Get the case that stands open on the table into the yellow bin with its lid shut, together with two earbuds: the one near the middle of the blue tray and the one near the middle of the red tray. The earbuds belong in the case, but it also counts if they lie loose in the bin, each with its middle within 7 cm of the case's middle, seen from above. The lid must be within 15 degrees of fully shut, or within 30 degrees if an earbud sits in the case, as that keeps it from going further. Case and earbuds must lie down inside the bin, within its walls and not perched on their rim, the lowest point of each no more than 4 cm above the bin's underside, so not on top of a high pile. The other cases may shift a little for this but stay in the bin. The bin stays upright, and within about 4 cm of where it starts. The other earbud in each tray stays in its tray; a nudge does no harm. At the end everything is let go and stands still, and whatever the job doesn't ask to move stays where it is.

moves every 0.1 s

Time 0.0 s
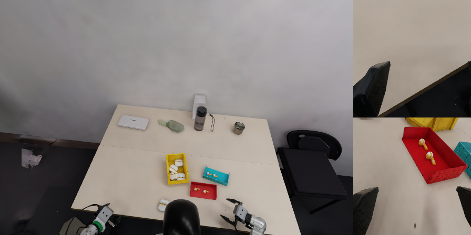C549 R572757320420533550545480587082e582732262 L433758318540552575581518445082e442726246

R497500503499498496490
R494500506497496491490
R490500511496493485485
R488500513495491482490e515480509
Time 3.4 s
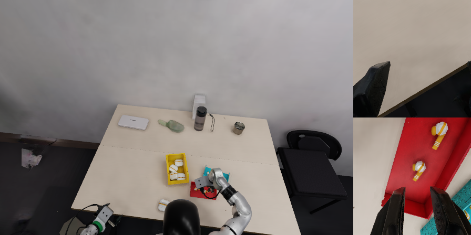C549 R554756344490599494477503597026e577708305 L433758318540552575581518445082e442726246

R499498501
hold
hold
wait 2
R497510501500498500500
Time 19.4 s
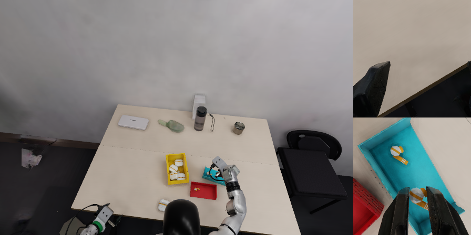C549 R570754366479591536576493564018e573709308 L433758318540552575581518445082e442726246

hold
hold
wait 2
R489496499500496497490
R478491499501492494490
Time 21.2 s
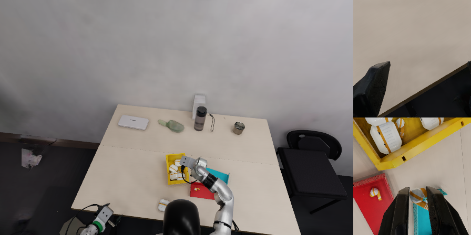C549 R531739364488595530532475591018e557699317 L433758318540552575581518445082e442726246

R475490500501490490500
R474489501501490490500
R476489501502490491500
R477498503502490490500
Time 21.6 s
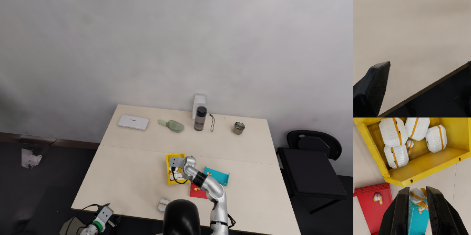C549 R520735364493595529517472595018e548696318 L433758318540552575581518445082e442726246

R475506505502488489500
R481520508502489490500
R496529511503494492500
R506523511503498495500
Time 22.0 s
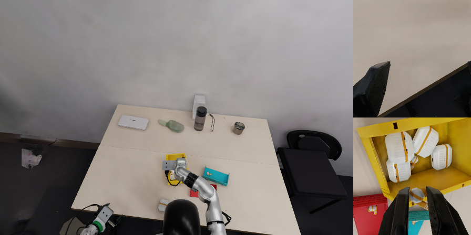C549 R513742365497596529503471596018e540698318 L433758318540552575581518445082e442726246

R505522509503498496500
R506520509503498496500
R505523507502498496500
R505515507502499497500
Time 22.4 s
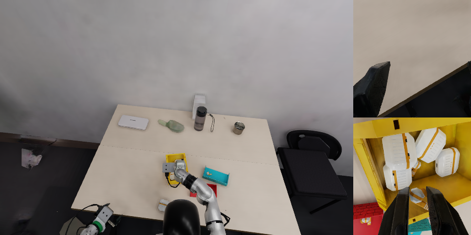C549 R513749366498595530499470596018e538703318 L433758318540552575581518445082e442726246

R505513506502500497500
R506512506502500497500
R505512505502499497500
R506510505502499497500
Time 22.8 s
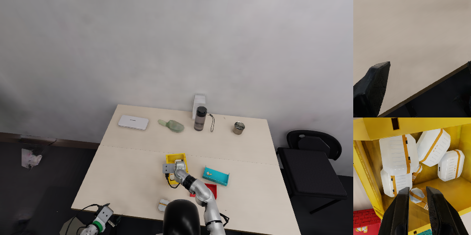C549 R513753367498595530498470595018e537705318 L433758318540552575581518445082e442726246

R505510504501499497500
R505510504501500497500
R505510504501500497500
R506507504502500497500
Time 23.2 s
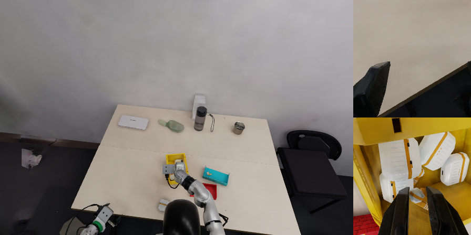C549 R513756368498595530498470595018e536706317 L433758318540552575581518445082e442726246

R505505503502500497514
R505502503502500497509
R506502503501500497500
R505502502501500497500
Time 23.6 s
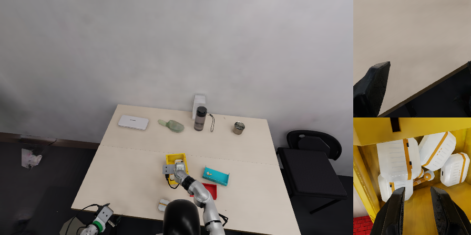C549 R513756368499595531497469595027e536707317 L433758318540552575581518445082e442726246

R505502502501500497500
R504501501
R503501501
hold
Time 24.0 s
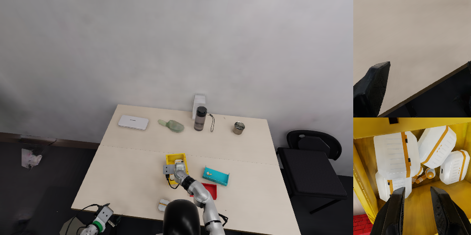C549 R514757368501595531496469595027e535707317 L433758318540552575581518445082e442726246

hold
hold
hold
R499493497 L508500501498504503500
R499486495500499502500 L517499502496509505500
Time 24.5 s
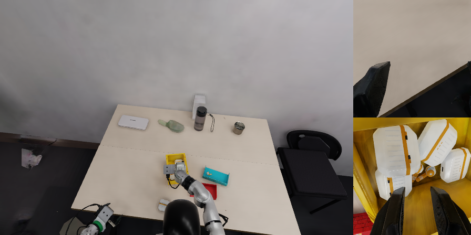C549 R515756368501595531497469595027e537706317 L434757319541553574580518443082e442725246

R502475488501498504500 L525499502494514508495
R503466483501497506500 L528500502493515509495
R500469481500497506500 L524501501494512508500
R504478476499496508500 L522501501495511507500
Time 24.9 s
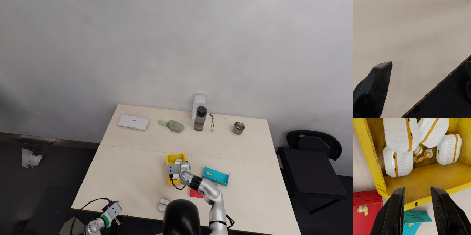C549 R519747364498595532496468595027e549702318 L443757319547562563568521429077e439722247

R513485473499496510500 L522501501495511507500
R522487472500497511500 L523500502494513508500
R519490469501495511500 L524500501494513508495
R520491470501494511500 L523501501494512508495
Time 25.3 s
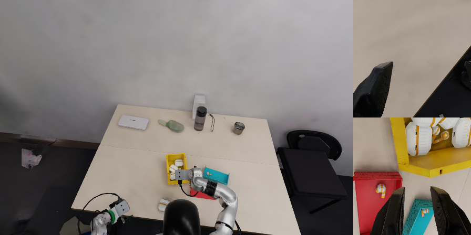C549 R530745354489594531497468595027e565702314 L451756320550570551554521419074e436719250

R521491472501494511500 L523501501494512508500
R520491473502494512500 L523500502494512508500
R520490473503494512500 L523500501494512508500
R520489474503494512500 L523501501495512508500
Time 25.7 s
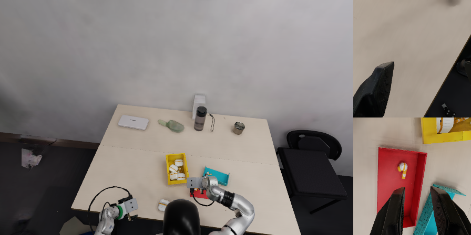C549 R541745344478593530498469595027e580703302 L459756320550578539538521410073e433715256

R520488475503494511500 L523501501494512507495
R520488476503494512500 L523501501494512507495
R520488477504494512500 L522501500493511507500
R518486478504493512500 L526502499492513508500
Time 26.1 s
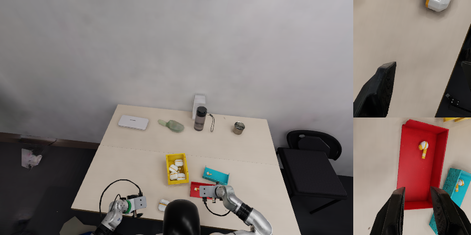C549 R552745334469590529498469595027e590699285 L467755322547584527521519404069e430711267

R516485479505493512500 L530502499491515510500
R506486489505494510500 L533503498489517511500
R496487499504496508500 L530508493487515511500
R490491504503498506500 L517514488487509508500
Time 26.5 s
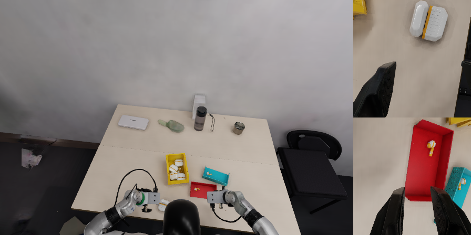C549 R556743329460587529495466594027e590689276 L480752324543590513498515401069e432707285

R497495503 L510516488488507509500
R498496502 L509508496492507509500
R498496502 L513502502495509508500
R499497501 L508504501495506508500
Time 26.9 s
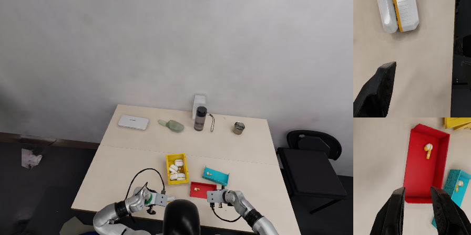C549 R555742330458586530495465593027e590689276 L486754321536593499485505401069e436710295

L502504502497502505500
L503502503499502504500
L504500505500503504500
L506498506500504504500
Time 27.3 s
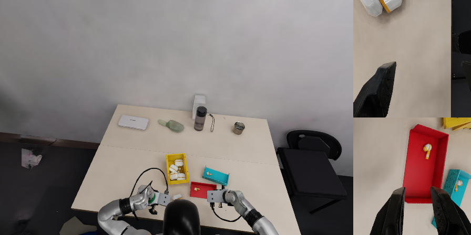C549 R555742330458586530496465594027e590689276 L488755321532595494480501402069e439710299

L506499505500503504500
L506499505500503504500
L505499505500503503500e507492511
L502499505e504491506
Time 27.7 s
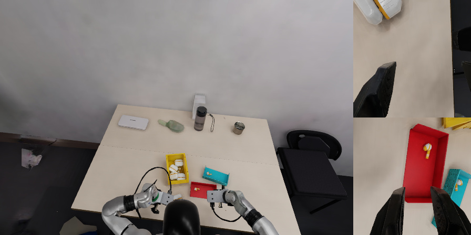C549 R555742330458586530496465594027e590689276 L490754322528596492476499403069e442709303

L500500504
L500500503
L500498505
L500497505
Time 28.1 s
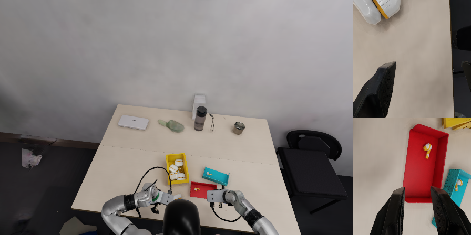C549 R555742330458586530496465594027e590689276 L490755322527596491476498403069e442708304

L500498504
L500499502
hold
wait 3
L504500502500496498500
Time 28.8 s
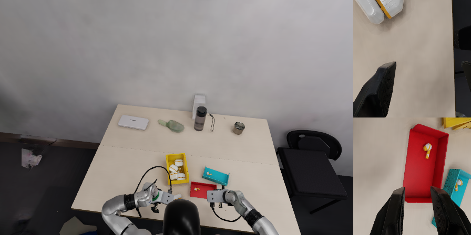C549 R555742330458586530496465594027e590689276 L490754322527596492476499403069e442708304

L508500503500492496500
L514500504500487493500
L518500505501484491500
L520499506501482490500
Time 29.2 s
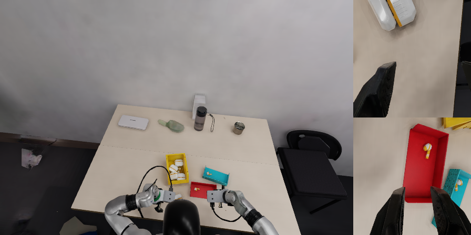C549 R555742330458586530496465594027e590689276 L495755324535593497491500400069e444713305

L519498507501482489500
L518498508501482490500
L517498508501483490500
L512498506501488493500
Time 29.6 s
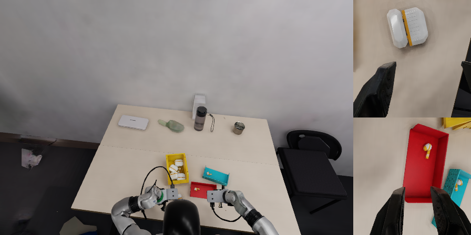C549 R555742330458586530496465594027e590689276 L501755326546589505511500401069e449720306

L509498505501489495500
L509498504501491495500
L511499501500492495500
L509500500499492495500
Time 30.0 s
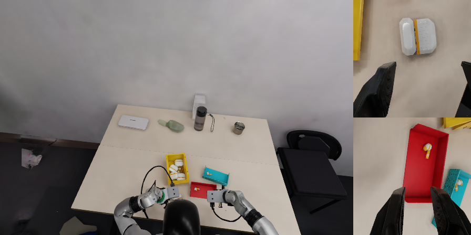C549 R555742330458586530496465594027e590689276 L504755328549586513523502403069e451723306

L510500497498493495500
L510499499499493495500
L510500498499494495500
L507500498499496496500
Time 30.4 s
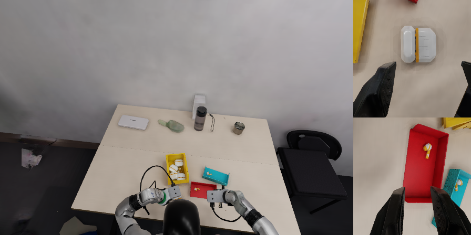C549 R555742330458586530496465594027e590689276 L507755328552584517531501405069e451723306

L504500498
L501499499
L501500498
L501500498
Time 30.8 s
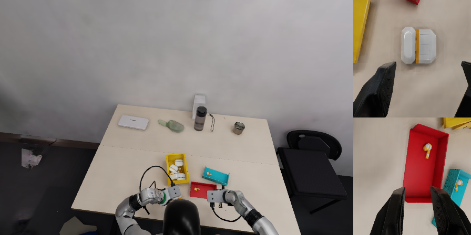C549 R555742330458586530496465594027e590689276 L507755328552583518532500405069e452724306

L502500498
L502500498
L501499498
hold
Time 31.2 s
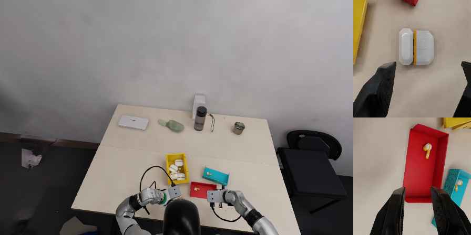C549 R555742330458586530496465594027e590689276 L507755328553583517532499405069e452724306

hold
hold
hold
L510502502
L520504503
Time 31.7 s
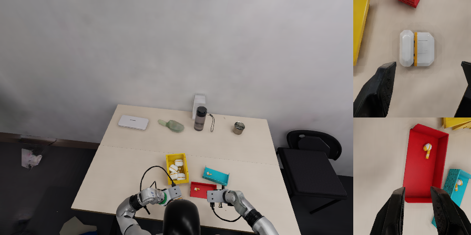C549 R555742330458586530496465594027e590689276 L509755328553583518532500405069e453725306

L523511503
L519517502
L511519503e500496503
L505518504e494493501
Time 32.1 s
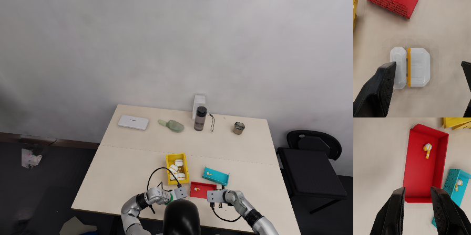C549 R555742330458586530496465594027e590689276 L515760328553583517532499405069e457726308

L500517504
L502516504
L500515506500501500494
L499514507500500501494
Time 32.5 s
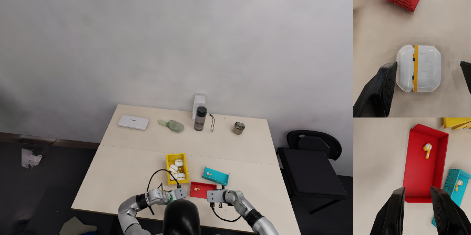C549 R555742330458586530496465594027e590689276 L515765330553583517532499405065e454724308

L499511507500500501487
L499509507501500500488
L499507505501501500487
L499507506502500500492
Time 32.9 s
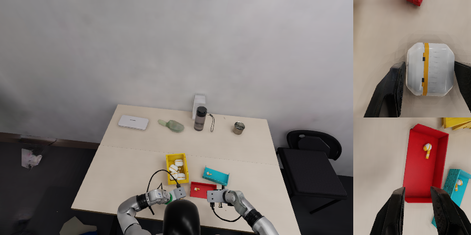C549 R555742330458586530496465594027e590689276 L514769331553583516532498405048e454724307

L500507503501500500494
L500506503
L500503502
L499503501
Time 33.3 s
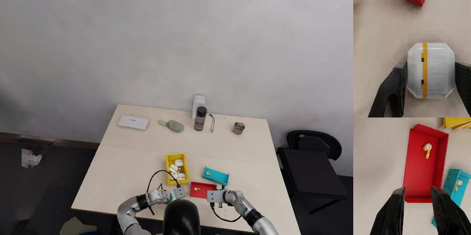C549 R555742330458586530496465594027e590689276 L515769332554583517532499405045e454724307

L498503501500500501494
L498503501500500502494
L498503501500500502494
L498503500500500502504
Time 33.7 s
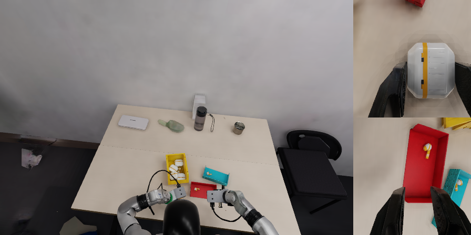C549 R555742330458586530496465594027e590689276 L515769332554583517531499405045e454724307

L498503499
L496489499
L495475499
L495462498
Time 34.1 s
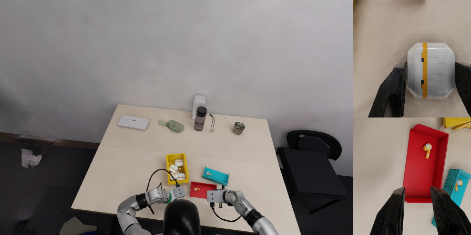C549 R555742330458586530496465594027e590689276 L512766332550585517532500405045e454723308

L500454498501501497500
L500469498e497483506
L501483498e496488503
L503493499
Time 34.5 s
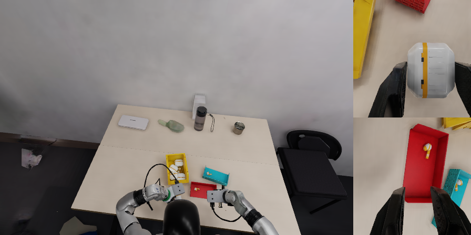C549 R555742330458586530496465594027e590689276 L511758332551584518532500405045e453718310

L506496498
L505495500
L504495500
L503496500
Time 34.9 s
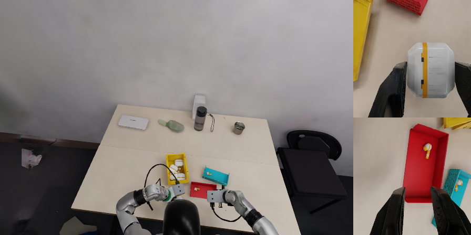C549 R555742330458586530496465594027e590689276 L512757332552584517532500405045e453718310

L502497500
L501498501
L501498501
hold
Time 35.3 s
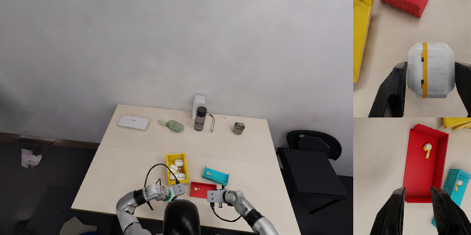C549 R555742330458586530496465594027e590689276 L512757332552583517531500405045e453718310

hold
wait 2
L499494513502496501500
L499488526503491502500
L497485536504488504500
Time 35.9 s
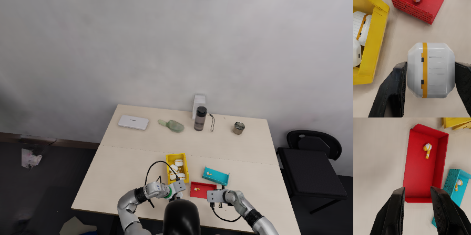C549 R555742330458586530496465594027e590689276 L513753338550583523536504407045e455716312

L497485537504487504500e511479512
L495487537504487504500e510477511
L495493537504486504500
L496498538503486504500
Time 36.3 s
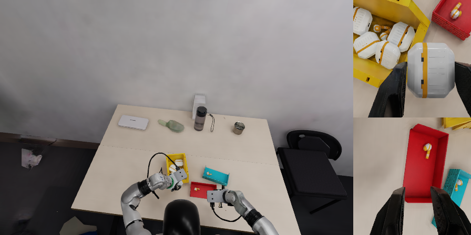C549 R555742330458586530496465594027e590689276 L512748350543583535549511414045e460709316

L496498538504487504500
L494501542506486505500
L493506543506486505500
L494508543506486505500
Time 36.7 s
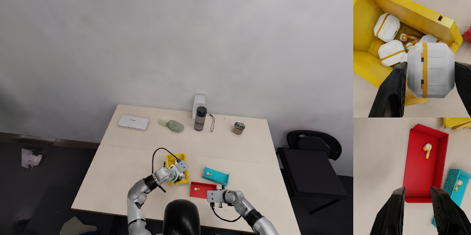C549 R555742330458586530496465594027e590689276 L512748364534582546561518423045e467707318

L492512542506487505500
L493514538506488505500
L492514534505490505500
L493511528505492504500
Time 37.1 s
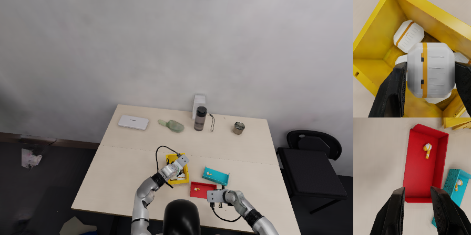C549 R555742330458586530496465594027e590689276 L512753375525581553569523432045e475707320

L492506520504494504500
L494507514503496503500
L496508510503498503500
L497509508503498503500
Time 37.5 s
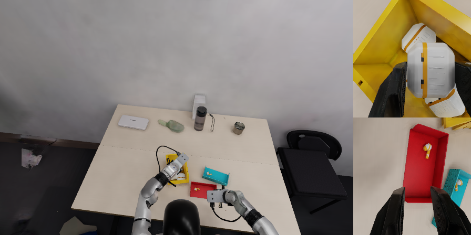C549 R555742330458586530496465594027e590689276 L512756379522580556572526436045e479708319

L496509507502499503500
L496509506501499503500
L495509506501499503500
L496508506502499503500
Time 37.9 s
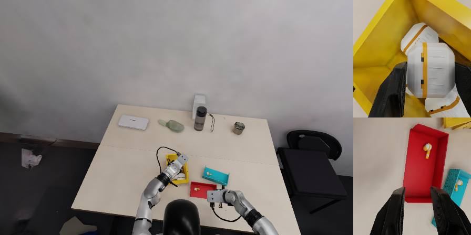C549 R555742330458586530496465594027e590689276 L512759380521580557573526437045e482709319

L496506506502499503500
L496504504502499503514
L496502503501500503512
L496500502502500503508
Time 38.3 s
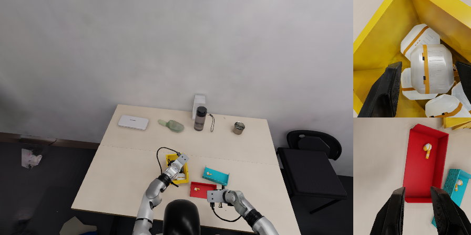C549 R555742330458586530496465594027e590689276 L512760381520579557574526438056e484709319

L495501502501500503500
L496500501501500503500
L497501501
L497499501
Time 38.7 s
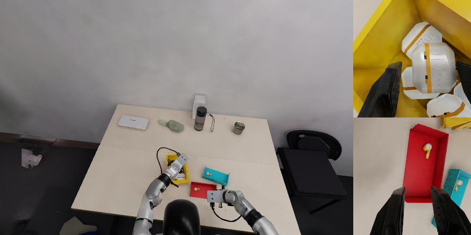C549 R555742330458586530496465594027e590689276 L511760381519580558573528438056e484709319

L498499501
L498499501
hold
hold
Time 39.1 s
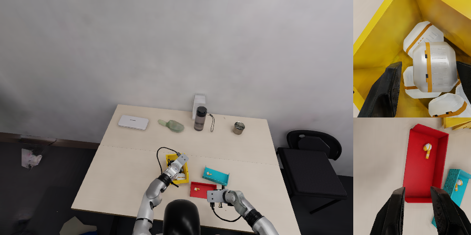C549 R555742330458586530496465594027e590689276 L511760381518580558573528438056e483709319

L499488497
L498476494
L499461492
L505453490499501498500
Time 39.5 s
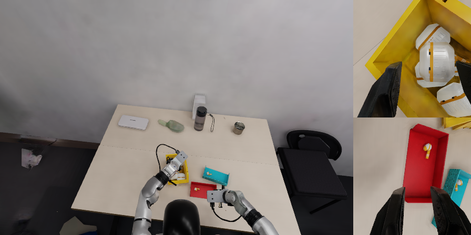C549 R555742330458586530496465594027e590689276 L508750381515579560573532439056e480705320

L505456491498501497500
L504463492498501498500
L504480494497501498500
L504493495497501497500
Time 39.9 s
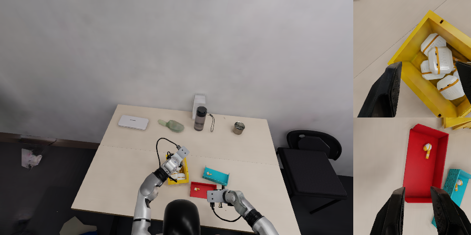C549 R555742330458586530496465594027e590689276 L509738380516579560572532439056e479698320

L502501496498500497500
L503502497
L504502497
L504502498
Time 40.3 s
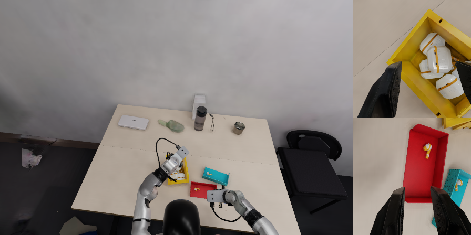C549 R555742330458586530496465594027e590689276 L509738380517579559573531439056e479698320

L503502498
L502501499
hold
hold
